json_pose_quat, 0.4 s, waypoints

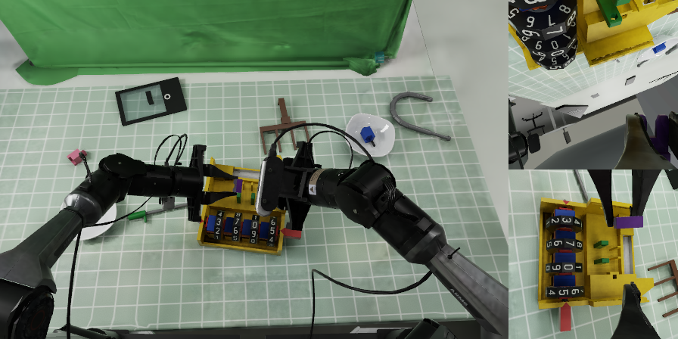R 268 -43 246, 39 45 -80, 92 -13 37, 40. L 295 49 176, 17 -82 -55, 93 -6 37, 25. Camera -1 -1 860, 44 0 -90, 0 -100 0
{"right": {"position": [0.268, -0.043, 0.246], "rotation": [0.028, -0.684, -0.659, -0.311], "gripper": 0.040}, "left": {"position": [0.295, 0.049, 0.176], "rotation": [0.428, 0.697, 0.536, -0.210], "gripper": 0.025}}

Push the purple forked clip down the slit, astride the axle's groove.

{"right": {"position": [0.266, -0.029, 0.251], "rotation": [0.034, -0.659, -0.686, -0.305]}, "left": {"position": [0.294, 0.027, 0.188], "rotation": [0.457, 0.680, 0.524, -0.232], "gripper": 0.000}}
